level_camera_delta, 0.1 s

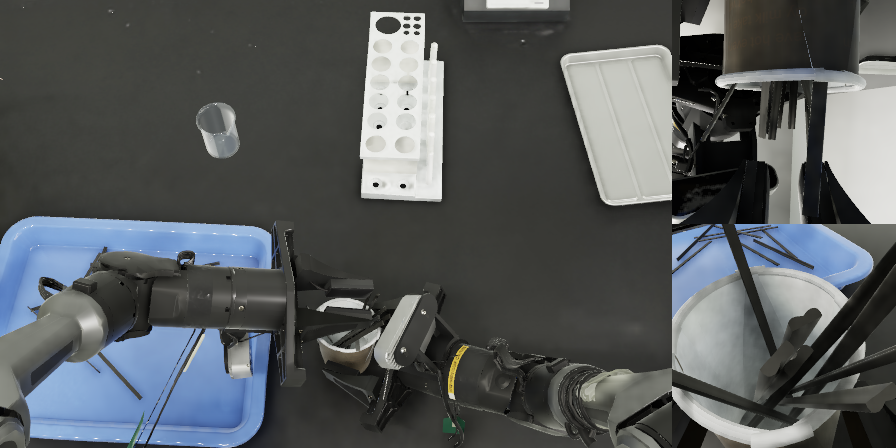R -14 818 307, -82 41 40, 45 2 89, 54. L -5 723 312, 93 35 8, -9 1 100, 13. Camera 862, -3 87 48, 100 4 0

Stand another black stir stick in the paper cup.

R500500500500500500499 L500500500500500500504
